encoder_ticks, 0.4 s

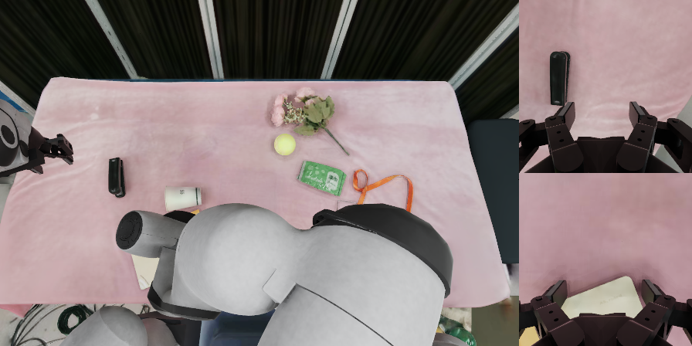R joints 46 25 12 -132 -26 139 119, 256 123 10, 5 -31 -95, -99 -11 -1, 85. L joints 55 -1 -24 -139 3 139 138, 412 507 177, -1 5 -100, -43 90 5, 62. Camera 152 -16 868, 36 2 -93, 6 -100 0
2574,2327,2186,542,1751,3634,3408,85,2671,2037,1778,466,2087,3625,3616,62

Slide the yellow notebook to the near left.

2575,2341,2203,560,1783,3636,3413,85,2671,2037,1778,466,2087,3625,3616,62
